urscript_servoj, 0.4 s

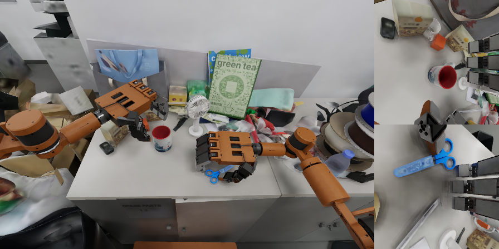R joints 135 -73 -115 -54 -55 -84 79, 448 -115 16, 4 3 -100, -75 -66 -5, 47, tips -132 -51 133, -154 -111 130, -122 -132 130, -101 -159 117. L joints -156 -47 -9 114 19 -29 96, 533 146 171, -11 3 -99, 99 11 -10, 92, tips -133 47 138, -185 152 124, -160 181 123, -132 205 111. Torso joints 615. Base. Head 0 46. Camera 85 1 664, 69 0 -72, 1 -100 1
servoj([2.3477, -1.2760, -2.0114, -0.9356, -0.9537, -1.4623, 1.3721]) # right
rq_move(149) # right
set_thumb([-0.132, -0.051, 0.133]) # right
set_index([-0.154, -0.111, 0.130]) # right
set_middle([-0.122, -0.132, 0.130]) # right
set_ring([-0.101, -0.159, 0.117]) # right
servoj([-2.7199, -0.8120, -0.1550, 1.9878, 0.3319, -0.5090, 1.6674]) # left
rq_move(61) # left
set_thumb([-0.133, 0.047, 0.138]) # left
set_index([-0.185, 0.152, 0.124]) # left
set_middle([-0.160, 0.181, 0.123]) # left
set_ring([-0.132, 0.205, 0.111]) # left
set_torso([0.615])
set_base([0.000, 0.000, 0.0000])
set_head([0.0002, 0.8027])

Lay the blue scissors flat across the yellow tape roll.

servoj([2.3461, -1.2704, -2.0101, -0.9463, -0.9527, -1.4616, 1.3796]) # right
rq_move(151) # right
set_ring([-0.132, 0.206, 0.111]) # left
set_base([0.000, 0.000, 0.0005])
